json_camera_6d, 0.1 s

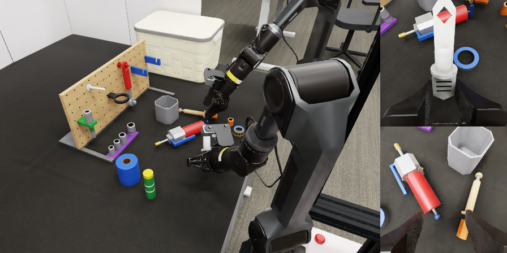R 61 -63 957, -56 66 50, -3 -62 79, 61. L 49 96 792, -32 14 94, 94 -3 33, 30. Camera 639, 1 -77 -64
{"right": {"position": [0.061, -0.063, 0.957], "rotation": [-0.831, -0.423, -0.361, -0.028, -0.616, 0.787], "gripper": 0.061}, "left": {"position": [0.049, 0.096, 0.792], "rotation": [-0.074, -0.990, 0.121, 0.944, -0.031, 0.328], "gripper": 0.030}}

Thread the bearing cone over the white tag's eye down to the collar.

{"right": {"position": [0.109, -0.053, 0.947], "rotation": [-0.890, -0.455, -0.036, 0.262, -0.574, 0.776], "gripper": 0.062}, "left": {"position": [0.050, 0.100, 0.793], "rotation": [-0.064, -0.990, 0.126, 0.946, -0.020, 0.325], "gripper": 0.000}}
